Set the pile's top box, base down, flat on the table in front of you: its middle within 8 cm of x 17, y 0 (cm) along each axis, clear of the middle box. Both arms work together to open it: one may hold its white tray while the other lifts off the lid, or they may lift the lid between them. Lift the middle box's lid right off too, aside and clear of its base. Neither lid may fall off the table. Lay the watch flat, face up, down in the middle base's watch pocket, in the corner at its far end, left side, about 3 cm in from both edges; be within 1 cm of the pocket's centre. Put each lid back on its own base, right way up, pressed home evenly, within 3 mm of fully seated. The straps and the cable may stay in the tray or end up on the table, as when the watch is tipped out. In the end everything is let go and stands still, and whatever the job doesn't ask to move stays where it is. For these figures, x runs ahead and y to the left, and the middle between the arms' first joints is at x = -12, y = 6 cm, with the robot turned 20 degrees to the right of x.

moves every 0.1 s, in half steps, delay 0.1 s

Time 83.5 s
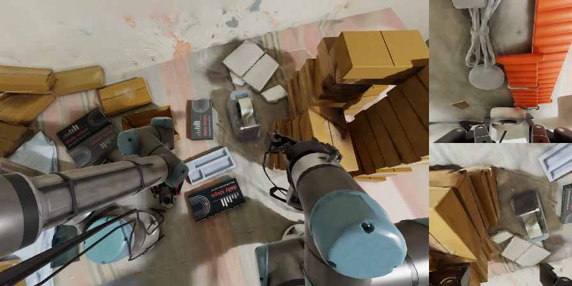C568 R549609299518571568403499526087 L448687263495561421600500494042

L502402501502472536490
L502424501506442572490
L500454500508414608490
L500476500509396631490
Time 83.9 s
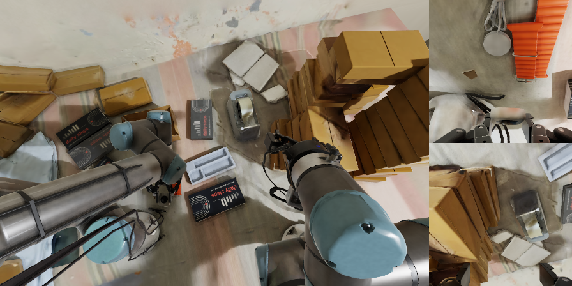C568 R549609299518571568403499526087 L448676264495561421599513503042

L502486501510388643490
L502492501510382651490
L502496501509378655490
L502496501510376661490
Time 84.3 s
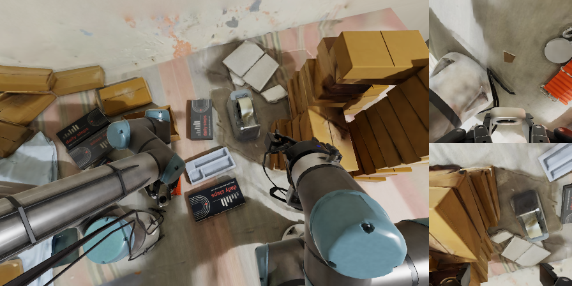C568 R549609299518571568403499526087 L448674263495561421569559542042

L502498501509400628490
L502498501506426597490
L500498503504450564490
L500498503502472536490
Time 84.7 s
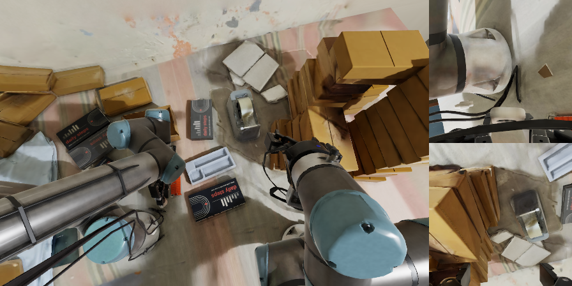C568 R549609299518571568403499526087 L448674263495561421512579561042

L500498503502486518490
L502498501501494508490
hold
hold
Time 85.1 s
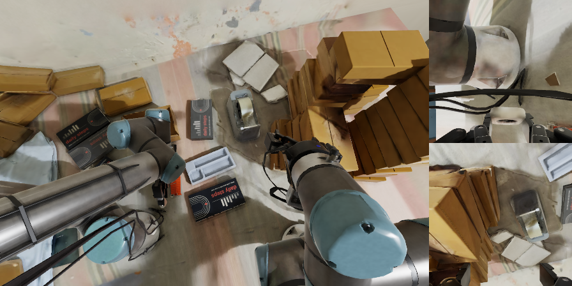C568 R549609299518571568403499526087 L448674264495561421497579562042

hold
hold
L496502502500500503490
L485508504501502516490
L465516508502504533490
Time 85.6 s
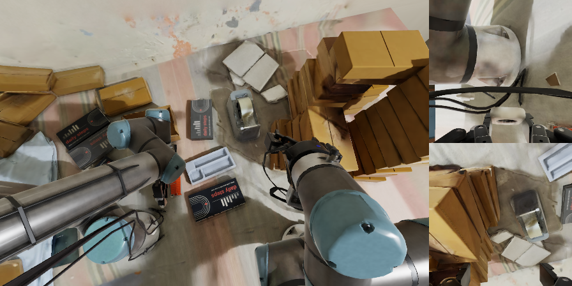C568 R549609299518571568403499526087 L448674264495562421496578562042

L446524514504506554490
L424530522509508575490
L408534534516512592490
L396532547526516603490
